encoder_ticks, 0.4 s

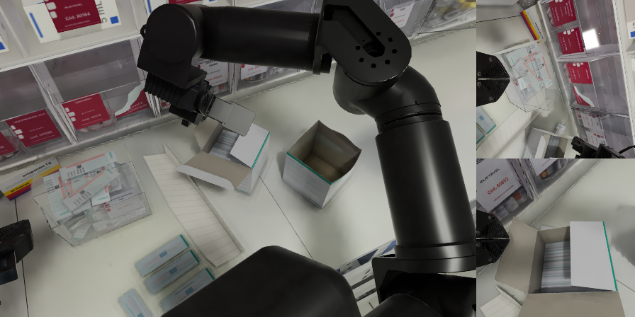R joints 57 -159 -66 -72 34 -72 65, 573 -203 216, 47 -37 -80, -38 73 -56, 0. L joints 40 92 83 -139 147 53 44, 380 175 336, 68 -41 -61, -51 -86 0, 0. Camera 41 37 796, 51 -33 -79, -52 -85 1
2698,244,1301,1229,2430,1224,2784,0,2502,3100,2990,471,3723,2651,2545,0

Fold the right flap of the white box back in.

2712,187,1318,1297,2477,1226,2715,0,2502,3100,2990,471,3723,2651,2545,0
